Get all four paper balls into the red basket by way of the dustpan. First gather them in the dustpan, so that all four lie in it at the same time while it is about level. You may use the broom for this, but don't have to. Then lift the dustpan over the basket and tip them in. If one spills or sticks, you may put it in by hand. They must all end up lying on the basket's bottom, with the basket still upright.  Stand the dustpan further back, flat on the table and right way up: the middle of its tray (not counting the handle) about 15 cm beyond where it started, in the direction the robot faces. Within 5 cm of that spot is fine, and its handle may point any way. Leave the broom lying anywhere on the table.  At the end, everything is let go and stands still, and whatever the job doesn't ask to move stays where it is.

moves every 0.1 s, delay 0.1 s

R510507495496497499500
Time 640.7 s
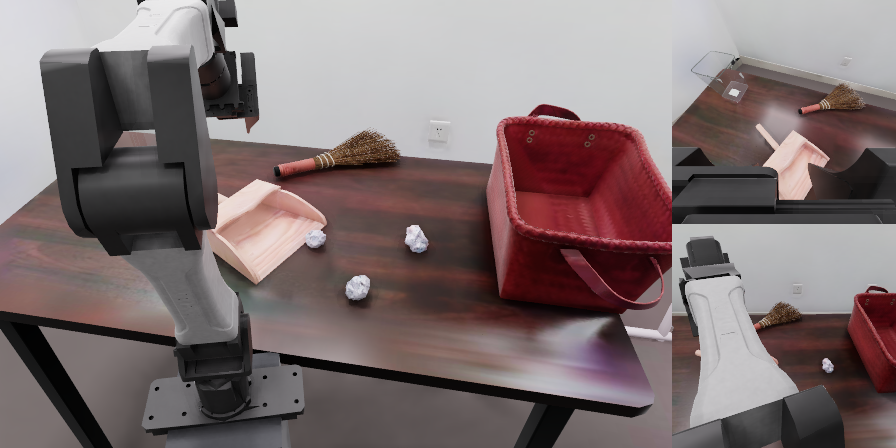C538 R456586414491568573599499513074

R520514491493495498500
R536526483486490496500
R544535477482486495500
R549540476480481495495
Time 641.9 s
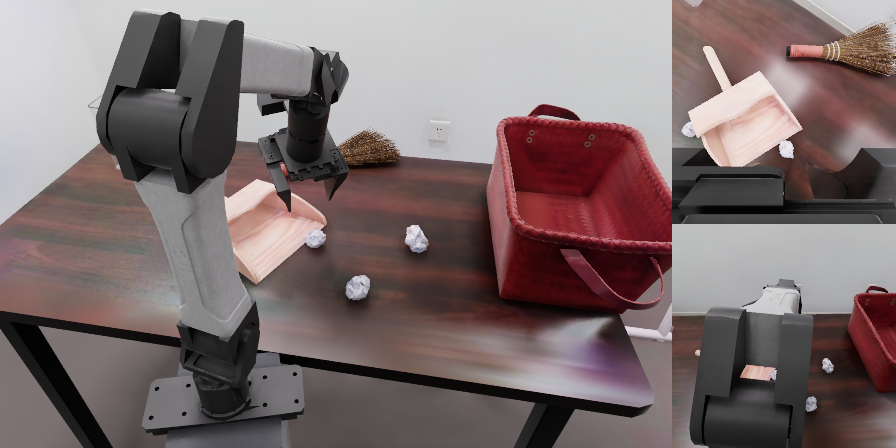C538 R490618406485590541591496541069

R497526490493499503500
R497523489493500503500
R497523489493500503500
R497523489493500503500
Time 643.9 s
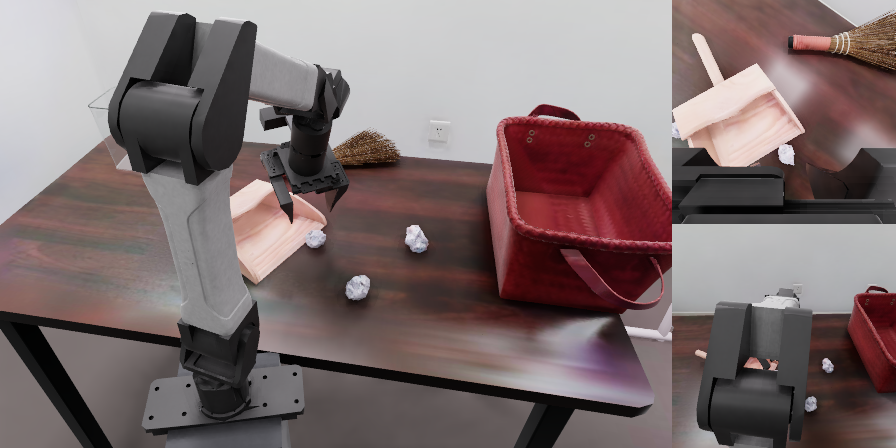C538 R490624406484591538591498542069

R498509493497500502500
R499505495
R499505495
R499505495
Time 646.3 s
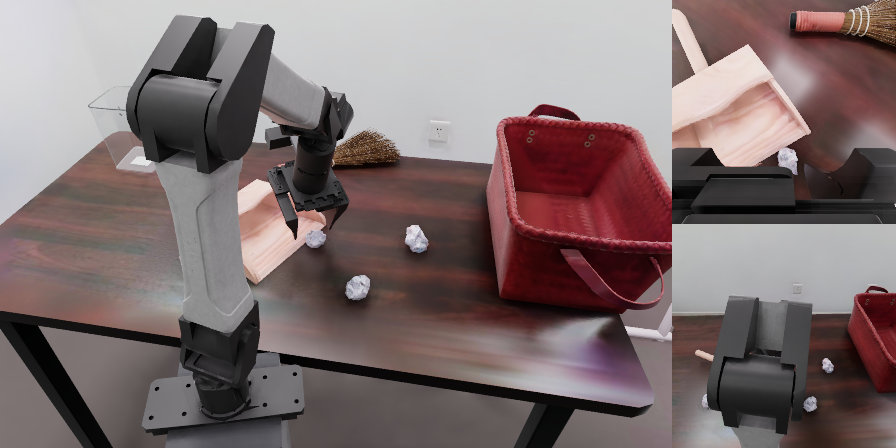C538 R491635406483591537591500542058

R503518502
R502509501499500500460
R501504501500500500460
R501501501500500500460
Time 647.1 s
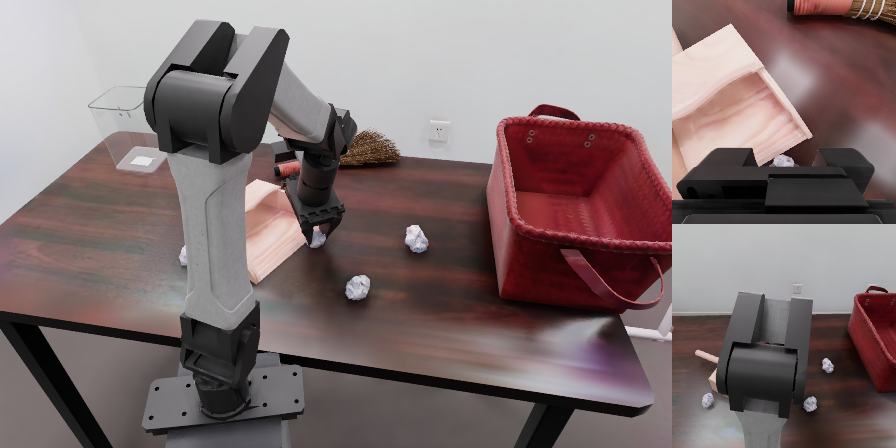C538 R492639407483592536591501542022

R502477506503500499490
R504453513506500498490
R501438517507511498490
R500426528512521496490
R495439527510532496490
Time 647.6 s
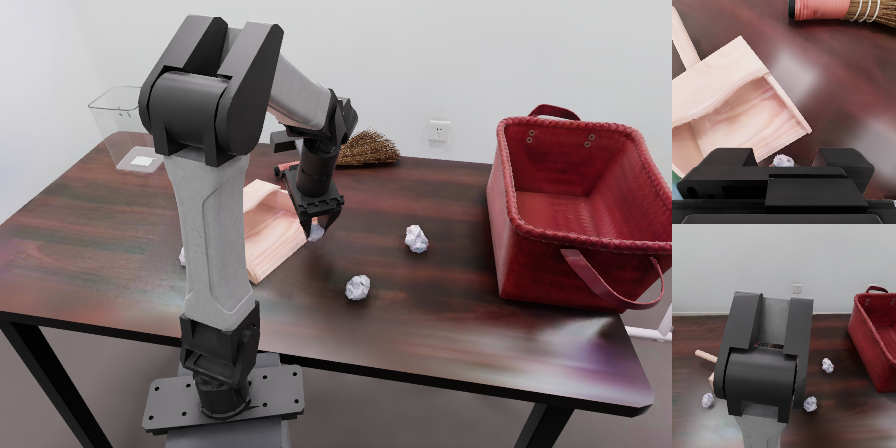C538 R492628408484591538593502536022

R489459521506538498490
R487477517502543500490
R489483517502546501476
R490484520503548500476
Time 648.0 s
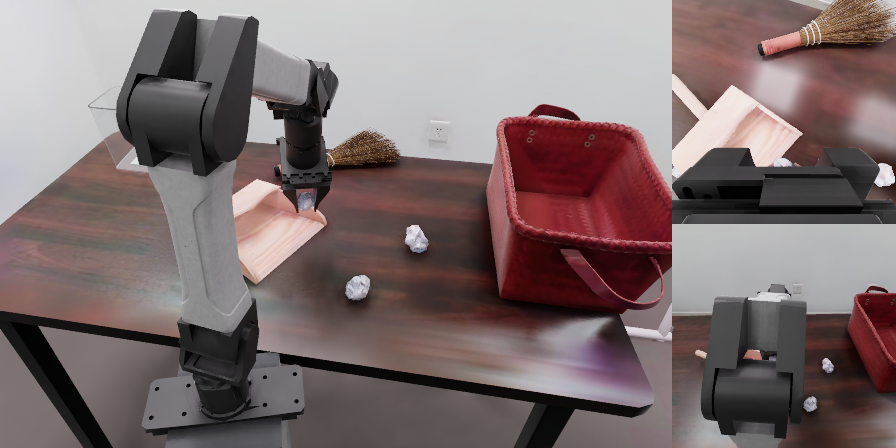C538 R487622411498592540600501502025

R490487522503548499476
R491497524503547499490
R492506525503547499490
R496524520501535499484
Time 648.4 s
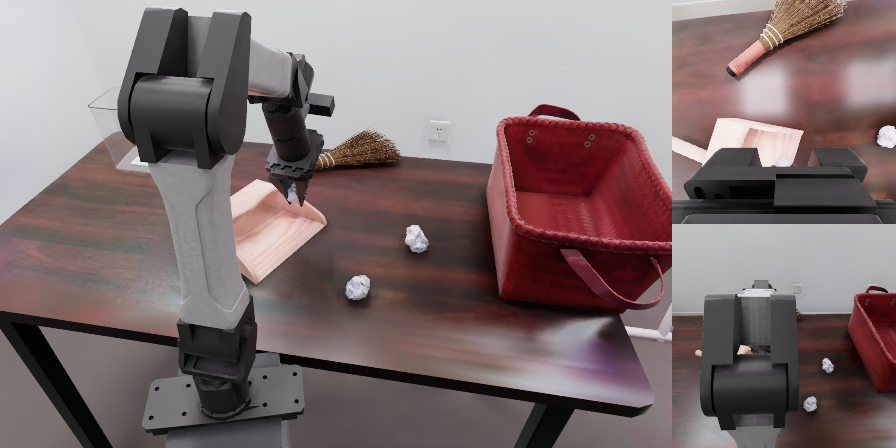C538 R483624415514592535592501461017

R499536517501524498484
R501532513501514498484
R500528504499508498490
R498515502499504498490
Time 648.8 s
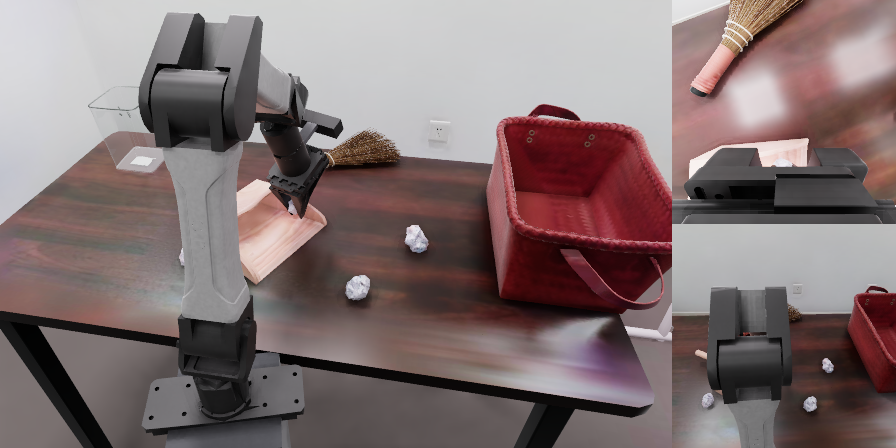C538 R483635419521592533583500445017

R498505502500503498490
R497500502
R497500502
R497500502
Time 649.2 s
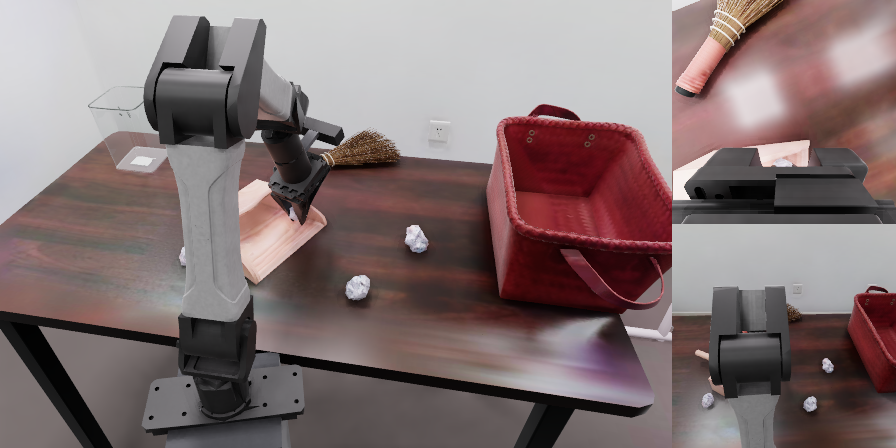C538 R483636419522592532583500444017

R497500502
R497500502
R497500502
R497500502
hold
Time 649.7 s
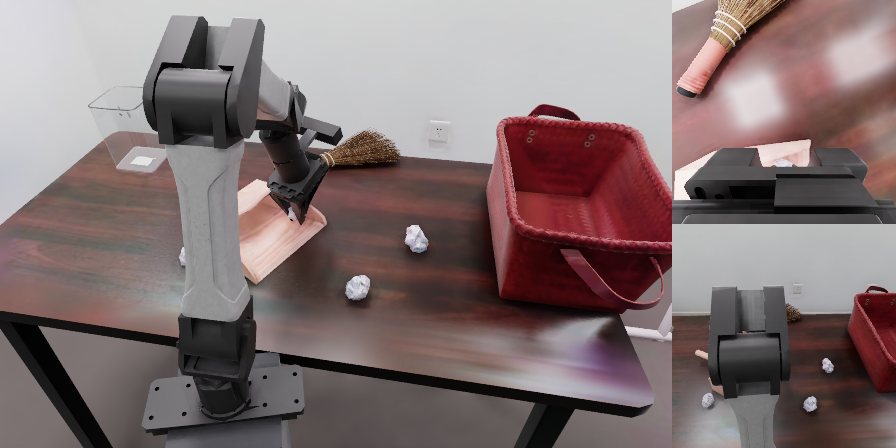C538 R482636420523592532582499443017

hold
hold
hold
R500500501500500500533
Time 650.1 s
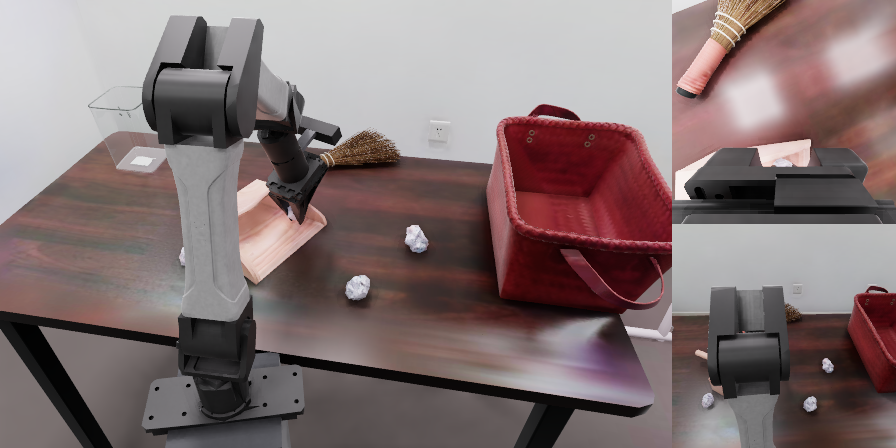C538 R482636420524592532582499443017

R500499501500500500533
R500499501500500500529
R500499501500500500507
hold
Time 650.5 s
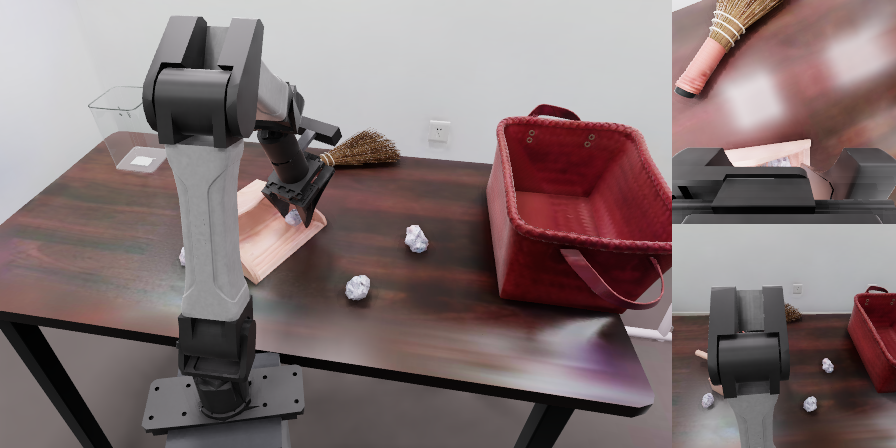C538 R482636420524592532582499443050

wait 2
R500498501
R501474507504499500500
R501449513507500499500
R501426522511502499500
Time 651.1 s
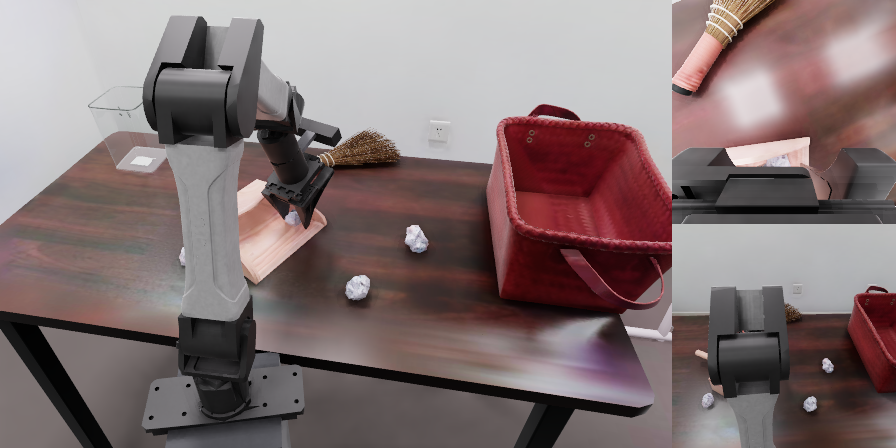C538 R482635418523593527582496443050

R501409532516505498500
R498427552520514495507
R496455569521522493507
R493478576520528493509
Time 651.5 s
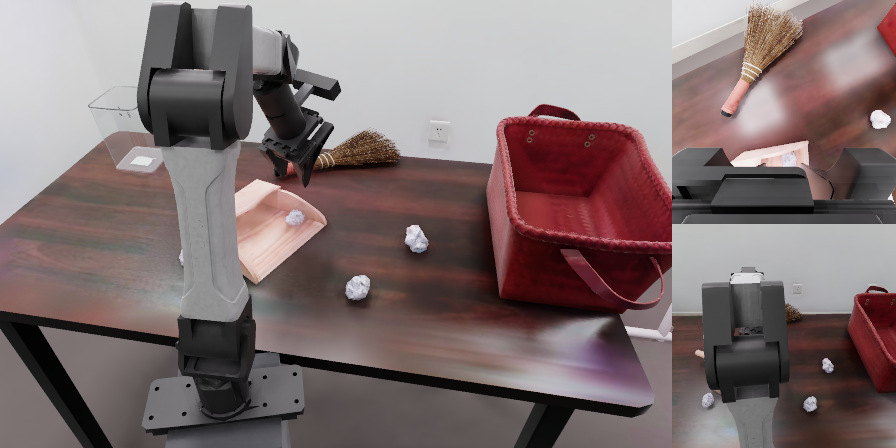C538 R481613433530586541576504436058

R495496574517533494500
R499498573518535494509
R501491574522535493506
R504501560520528494500
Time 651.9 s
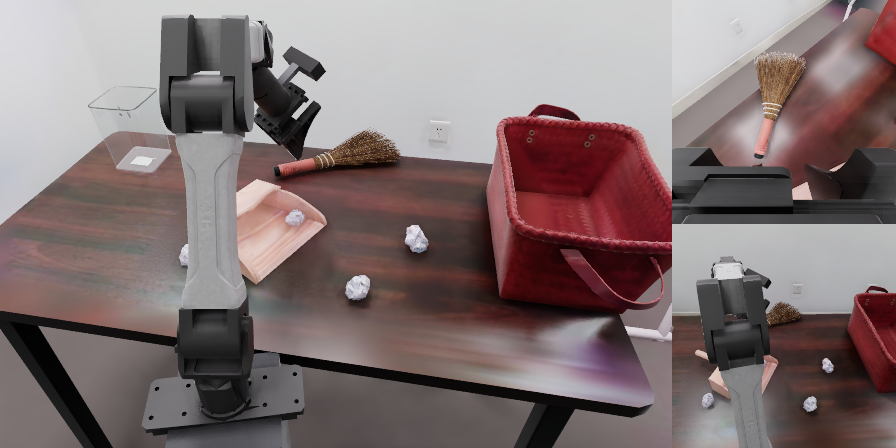C538 R477616458548578540555509417068

R506516544515520496500
R509525522507512497500
R509526511502507498500
R506514504501504499500
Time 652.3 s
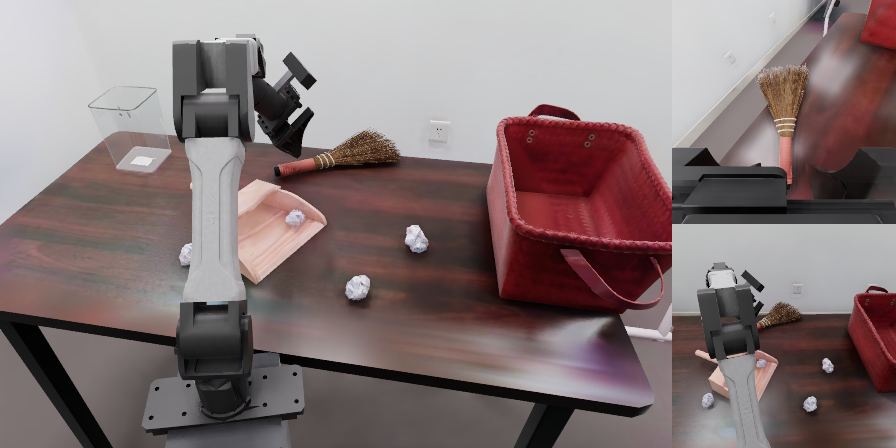C538 R478625468558572539543515411068

R505506501
R504503499
R504504497
R504502497
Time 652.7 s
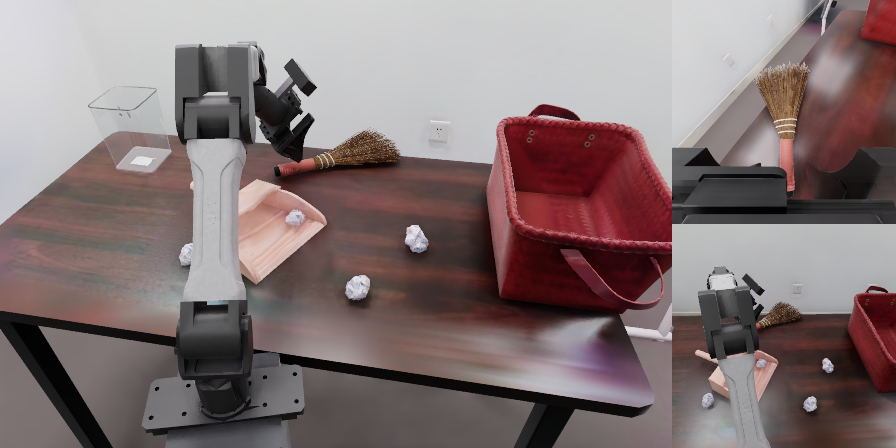C538 R478626468559571539541515410068

R503500498
R503500499
R503499499
R503499499
R503499499
R503499499
R503499499
R503499499
R503499499
R503500499
R502499499
R501498499
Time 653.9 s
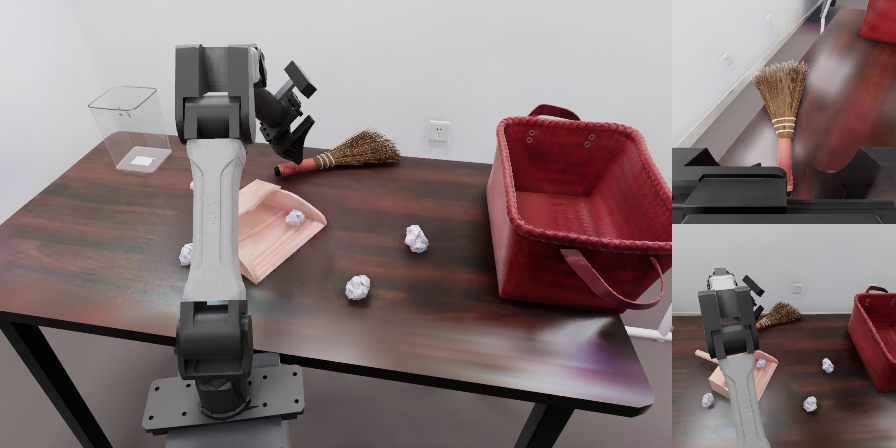C538 R478627468559571539541515410068

R501498500
R501497500
R501497500
R501497500
R504507503500500500494
R506516505500500500494
R507528506499500500493
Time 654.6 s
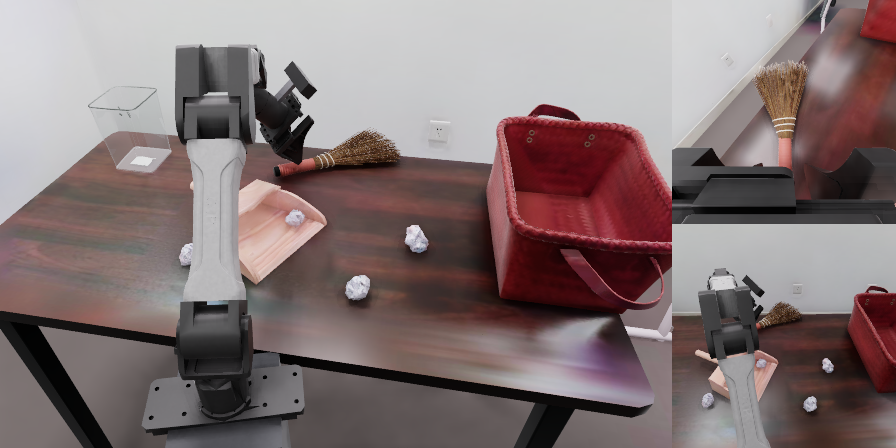C538 R478627469559570541541518411060

R509540504497500500495
R510541500495500500494
R510535497494499500500
R507521498496499500460
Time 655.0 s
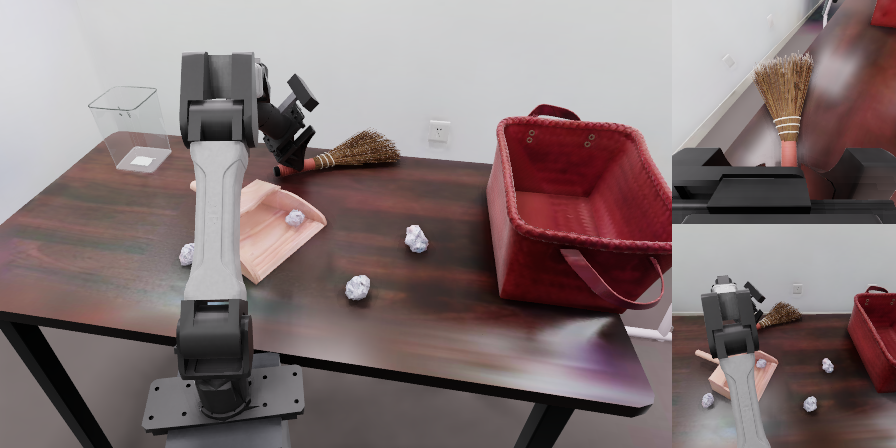C538 R480636471559570540540517410049

R504511499497499500460
R503508499497498500463
R503508499497498500477
R503508499497499500477
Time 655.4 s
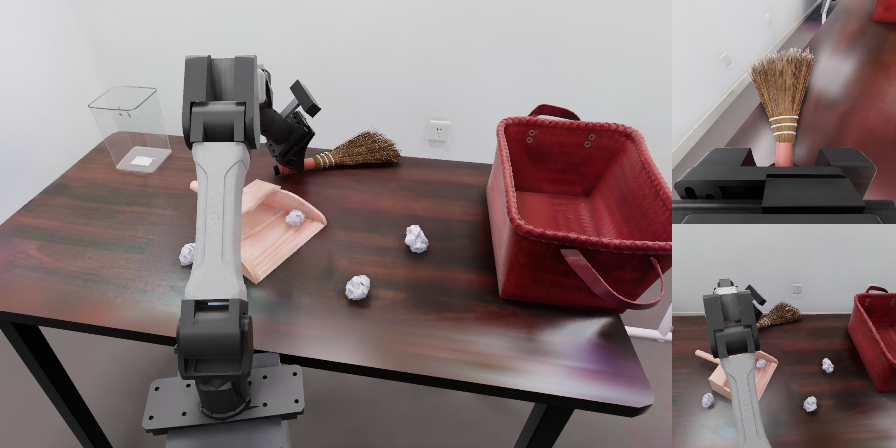C538 R480637471559570540540517410024

R503508499497499500477
R507482502501499500490
R512457505504499500490
R529460494503502500490
R545463487502505500490
R557466482503507500490
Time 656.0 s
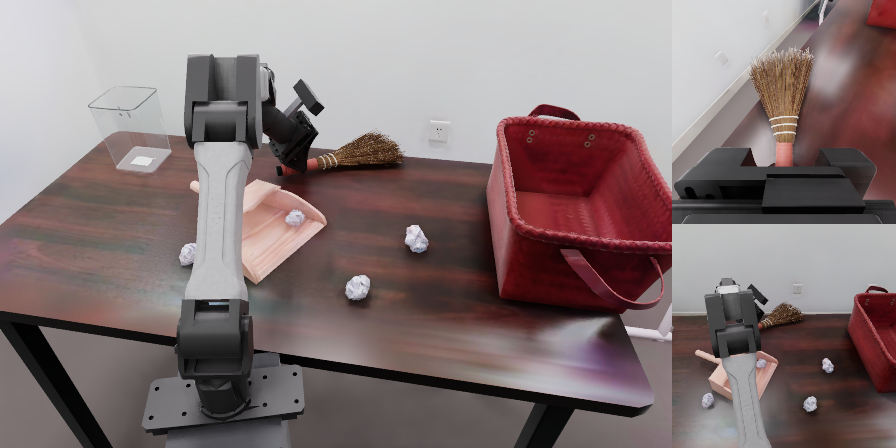C538 R486636468560571536538514408024

R562469481504507500490
R552481485504506500490
R541491488503504500490
R521500494
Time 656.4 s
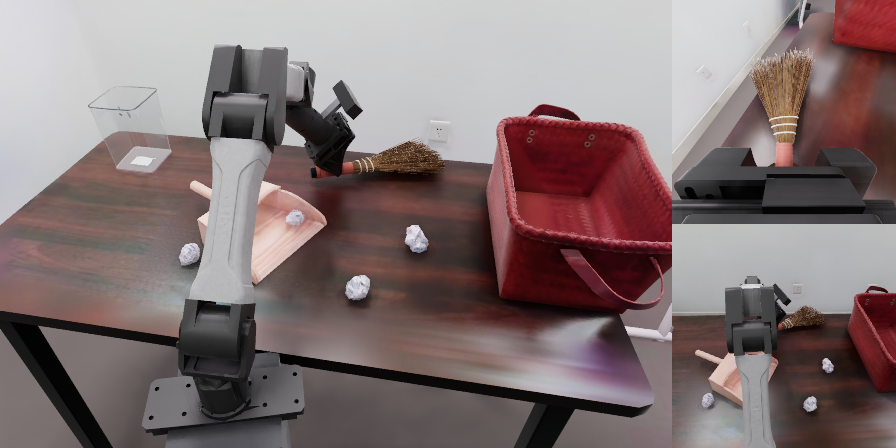C538 R506636461564571529526515405024

R507506497501498501490
R499502500500497501490
R497504498498497502490
R497504498498497502490
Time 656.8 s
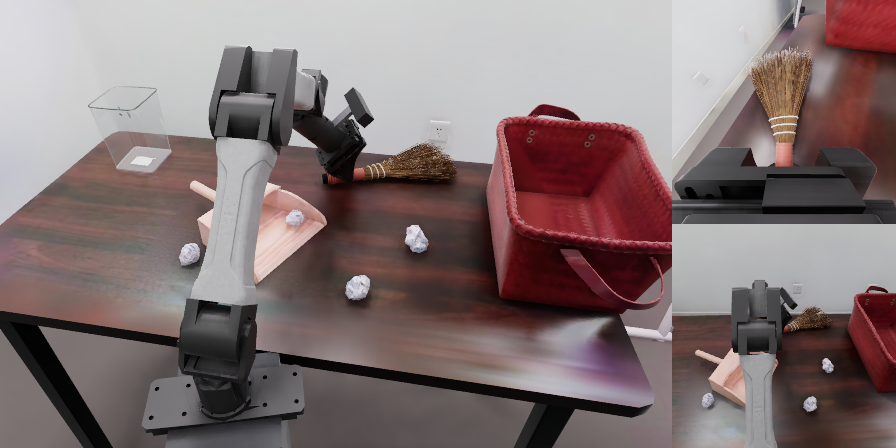C538 R508637461565570529525516405023

R497504498498497502490
R497504498498497502490
R497504498498497502490
R497504498498497502490
R496504498498497502490
R496504498498497502490
R496504498498498502490
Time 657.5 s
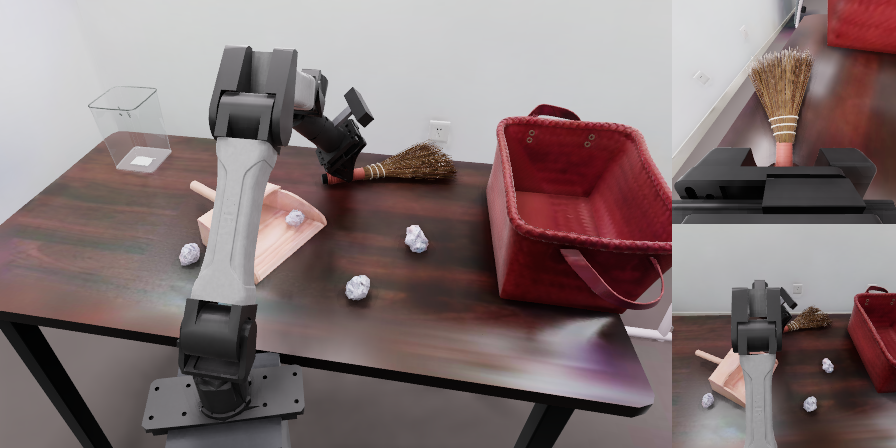C538 R508637461565570530527516405023

R497503498
R497503498
R497503498
R497503498
R497503498
R497503498499498501529
R497503498499499501529
R497503498499499501527
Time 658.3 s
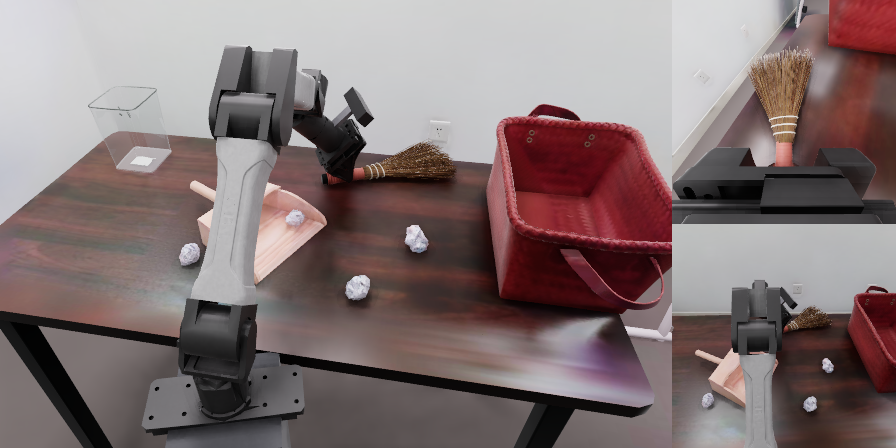C538 R507638462563571532528517406045

R500500500500500500506
R500500500500500500500
hold
hold
